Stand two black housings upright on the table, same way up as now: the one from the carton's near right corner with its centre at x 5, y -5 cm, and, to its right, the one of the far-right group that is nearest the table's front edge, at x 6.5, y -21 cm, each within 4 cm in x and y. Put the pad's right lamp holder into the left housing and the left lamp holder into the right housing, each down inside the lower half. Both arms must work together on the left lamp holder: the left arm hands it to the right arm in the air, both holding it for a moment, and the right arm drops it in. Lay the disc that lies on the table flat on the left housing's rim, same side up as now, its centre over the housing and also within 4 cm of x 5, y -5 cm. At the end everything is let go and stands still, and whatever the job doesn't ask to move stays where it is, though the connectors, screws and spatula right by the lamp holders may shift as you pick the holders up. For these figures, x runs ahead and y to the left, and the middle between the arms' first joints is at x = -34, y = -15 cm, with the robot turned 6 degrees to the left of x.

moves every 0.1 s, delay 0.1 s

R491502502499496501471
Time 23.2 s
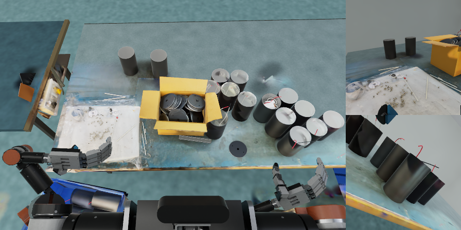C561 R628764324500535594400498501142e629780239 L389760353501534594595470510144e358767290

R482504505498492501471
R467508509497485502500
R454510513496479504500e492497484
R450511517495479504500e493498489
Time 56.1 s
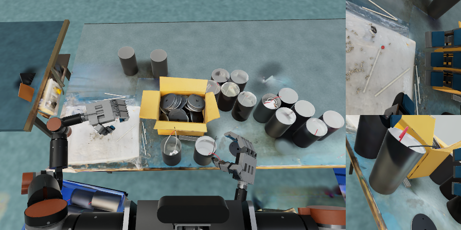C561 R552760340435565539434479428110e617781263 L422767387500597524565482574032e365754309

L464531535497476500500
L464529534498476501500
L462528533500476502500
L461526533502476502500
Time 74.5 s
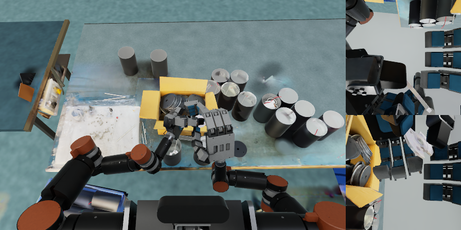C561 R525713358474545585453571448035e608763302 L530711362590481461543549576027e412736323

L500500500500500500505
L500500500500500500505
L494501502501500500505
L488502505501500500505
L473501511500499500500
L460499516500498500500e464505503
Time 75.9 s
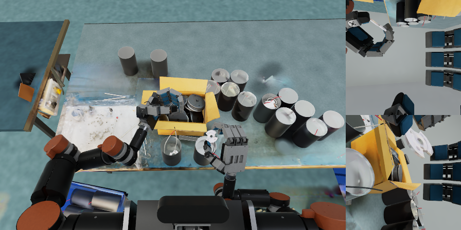C561 R539734349456559568437534430035e612774286 L502702372594481470535548580034e391734326

R501535504490500508500
R495530507494501504500
R495519506497500503500
R496511504
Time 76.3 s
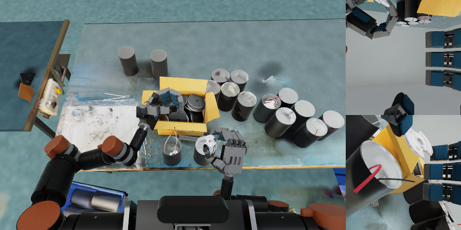C561 R538748351448562559435516426035e611777279 L502702372593481470535548580034e391734326

R498505502
hold
hold
hold
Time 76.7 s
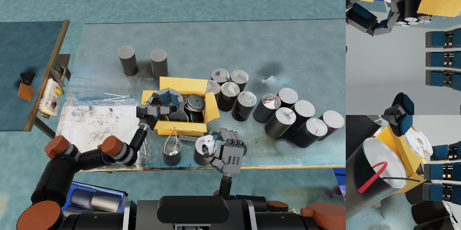C561 R538750352448562559435516426035e610777279 L502702372594481470535548580034e391735326

R500500500499500500540
R500500500499500500540
R500500500500500500540
R500500500500500500538
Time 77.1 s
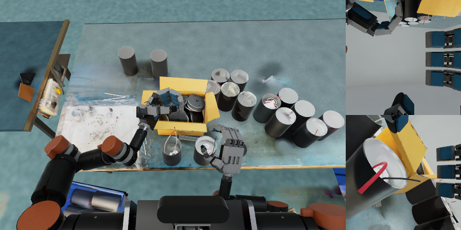C561 R538750352448562559435515426076e610777279 L502702372593481470535548580034e391735326

R500500500500500500522
R500500500500500500506
hold
hold
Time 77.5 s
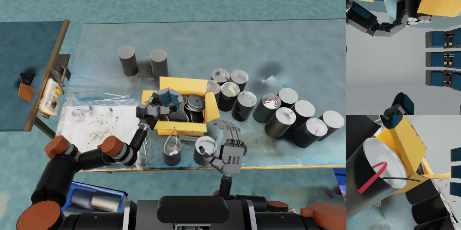C561 R538750352448562559435515426105e611777279 L502702372594481470535548580034e391735326

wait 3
R507495495503499500500
R514489490507498501500
R529494481510498498500
R542501473511499495500
R543518472508502491500
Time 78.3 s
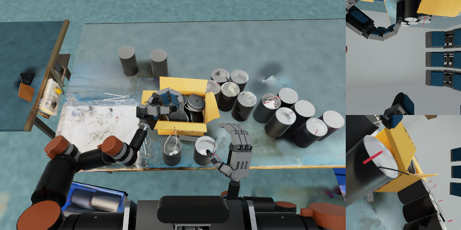C561 R547747345447555565437526427105e622778277 L502702372594481470535548580034e391735326

R541532473505504487500
R537539474503503484500
R533543475503502482500
R529546477503500480500
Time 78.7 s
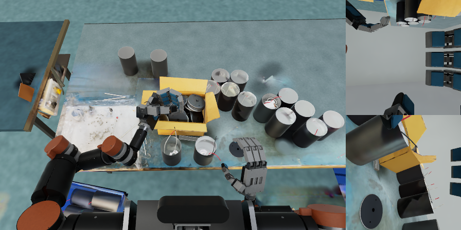C561 R566763331465560572443547433105e643777268 L502702372594481470535548580034e391735326

R527549479502499479500
R527551484502497478500
R526553488502494476500
R528551497502493476500
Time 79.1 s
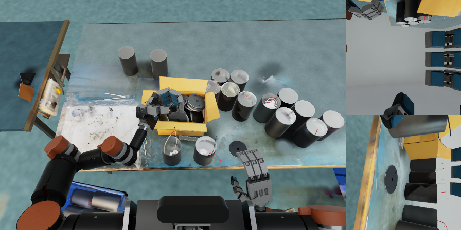C561 R576783324481566573462563432105e655773264 L502702372594481470535548580034e391735326

R531550506501493477500
R533544515501494479500
R535538522501495480500
R526525518500497486500
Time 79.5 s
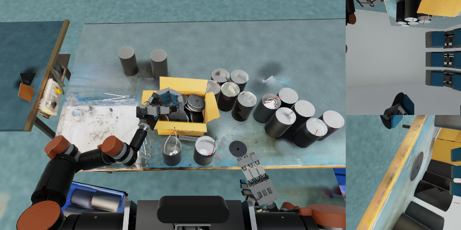C561 R592806329498569572496572431105e665766266 L502702372594481470535548580034e391735326

R518515513500498491500
R509507506500499496500
R502501502
hold
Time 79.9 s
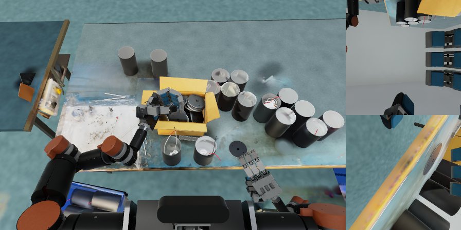C561 R596810333502569572503572430105e668763269 L502702372594481470535548580034e391735326

hold
hold
R501502507
R501505515
R502510526501499499500
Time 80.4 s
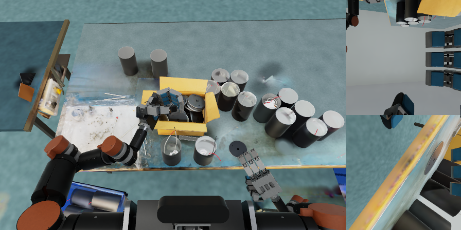C561 R597811335502570572503572430105e667764270 L502702372594481470535548580034e391735326

R504514535
R502510522
R500507507
R500507502
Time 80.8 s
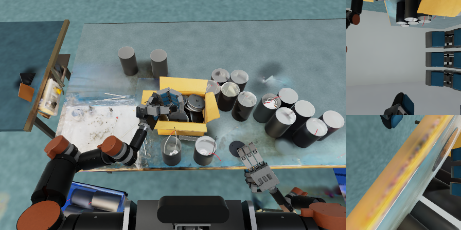C561 R598816345502569572504572431105e661766274 L502702372594481470535548580034e391735326

R499506500
R500506500
R500506500
R499504498
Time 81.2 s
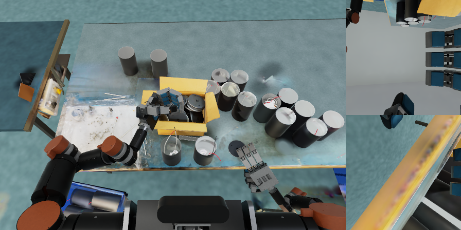C561 R598819346502569572504572431107e659768274 L502702372594481470535548580034e391735326

R499502496
R499501487
R499501478
R499501476
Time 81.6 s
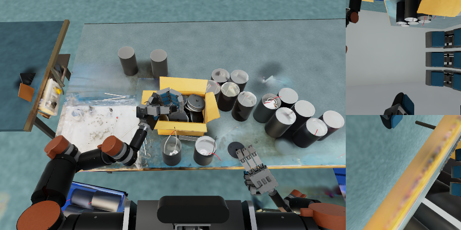C561 R598819341502569573504573431108e659769273 L502702372594481470535548580034e391735326

R499501476
R499501476
R499501476
R499500476
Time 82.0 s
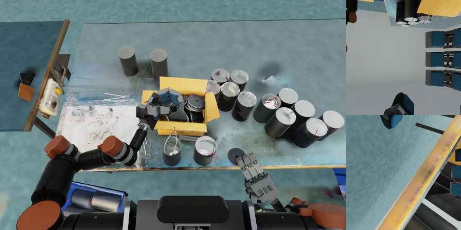C561 R597819330502569573504573431108e661769267 L502702372594481470535548580034e391735326

R498500476
R498500476
R499499476
R500499486
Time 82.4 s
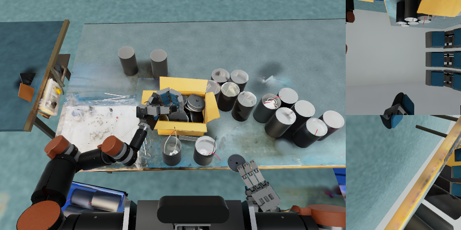C561 R596819320502569573504572431108e662769264 L502702372594481470535548580034e391735326

R500500497
hold
hold
R500498501
R500495502
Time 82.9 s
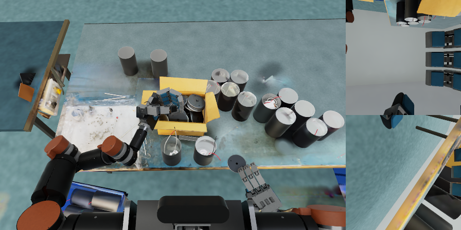C561 R596818318502569572504572431107e662769263 L502702372594481470535548580034e391735326

R498492508
R496492513
R494497516
R493501518
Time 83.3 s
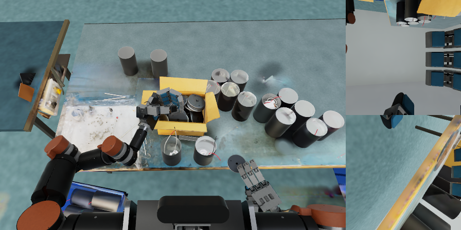C561 R595816322502569572504572431107e664767264 L502702372594481470535548580034e391735326

R496503511
R499504504
R499505501
R499505500
